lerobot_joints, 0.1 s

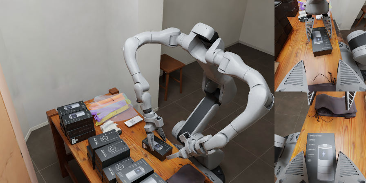R joints 45 -25 -137 -109 65 -20 10, 349 48 66, -8 42 -91, 98 19 0, 109. L joints -61 80 160 -105 -35 -14 -37, 344 204 117, 1 -64 -77, -100 -1 0, 110. Base. Head 0 49. Camera 1180 1017 1353, -47 -68 -56, -83 56 0
{"right_j1.pos": 45.3, "right_j2.pos": -25.0, "right_j3.pos": -136.7, "right_j4.pos": -109.2, "right_j5.pos": 64.6, "right_j6.pos": -20.5, "right_j7.pos": 10.5, "right_grip.pos": 91, "left_j1.pos": -61.1, "left_j2.pos": 79.9, "left_j3.pos": 159.9, "left_j4.pos": -104.8, "left_j5.pos": -34.5, "left_j6.pos": -13.6, "left_j7.pos": -37.0, "left_grip.pos": 92, "forward.pos": 0.0, "left.pos": 0.0, "turn_left.pos": 0.0, "pan.pos": 0.0, "tilt.pos": 49.3}

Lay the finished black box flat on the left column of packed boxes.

{"right_j1.pos": 45.0, "right_j2.pos": -24.9, "right_j3.pos": -136.7, "right_j4.pos": -108.9, "right_j5.pos": 64.4, "right_j6.pos": -20.3, "right_j7.pos": 10.5, "right_grip.pos": 92, "left_j1.pos": -61.1, "left_j2.pos": 79.9, "left_j3.pos": 159.9, "left_j4.pos": -104.8, "left_j5.pos": -34.5, "left_j6.pos": -13.6, "left_j7.pos": -37.0, "left_grip.pos": 93, "forward.pos": 0.0, "left.pos": 0.0, "turn_left.pos": 0.0, "pan.pos": 0.0, "tilt.pos": 49.2}
